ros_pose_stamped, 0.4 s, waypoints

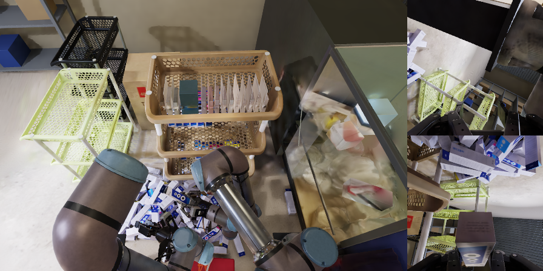R 276 101 -116, 46 86 -21, -89 44 -11, 41. L 118 238 37, 41 87 -27, -29 41 87, 60. Camera -114 -22 1028, 56 0 -83, -1 -100 -1
right_pose: {position: {x: 0.2755, y: 0.1007, z: -0.1161}, orientation: {x: -0.437, y: 0.644, z: 0.295, w: 0.554}}
right_gripper: {position: 0.0406}
left_pose: {position: {x: 0.1182, y: 0.2380, z: 0.0370}, orientation: {x: -0.002, y: 0.798, z: 0.544, w: 0.260}}
left_gripper: {position: 0.0596}

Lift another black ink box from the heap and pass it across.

right_pose: {position: {x: 0.2623, y: 0.1146, z: -0.0895}, orientation: {x: -0.463, y: 0.599, z: 0.328, w: 0.565}}
right_gripper: {position: 0.0001}
left_gripper: {position: 0.0594}
